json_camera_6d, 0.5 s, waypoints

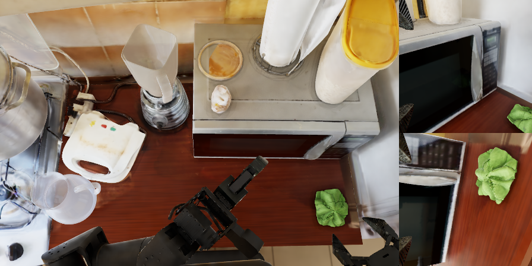R 388 236 886, -38 -56 74, -90 41 -14, 94. L 155 84 836, 65 -42 63, -33 59 73, 95. Camera 1084, 0 -33 -94
{"right": {"position": [0.388, 0.236, 0.886], "rotation": [0.223, 0.717, 0.661, -0.899, 0.413, -0.144], "gripper": 0.094}, "left": {"position": [0.155, 0.084, 0.836], "rotation": [0.687, 0.686, -0.241, -0.332, 0.591, 0.735], "gripper": 0.095}}

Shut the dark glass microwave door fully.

{"done": true}
